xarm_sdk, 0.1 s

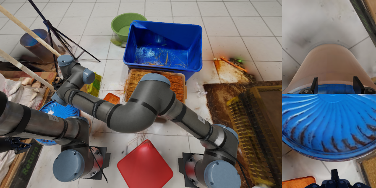R 374 487 285, -29 21 -93, 58 82 0, 0. L 85 689 278, 22 -16 -96, 57 82 -1, 60. Camera 71 -3 1015, 44 5 -89, 6 -100 -3
right.set_servo_cartesian([373.8, 486.8, 284.8, 179.8, -21.3, 144.7])
right.set_gripper_position(0)
left.set_servo_cartesian([85.1, 688.6, 278.2, -179.6, 15.8, 145.3])
left.set_gripper_position(585)

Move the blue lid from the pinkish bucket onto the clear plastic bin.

right.set_servo_cartesian([371.1, 487.4, 276.7, 179.9, -21.2, 144.9])
left.set_servo_cartesian([86.9, 686.5, 271.1, -179.5, 15.9, 145.4])
left.set_gripper_position(581)
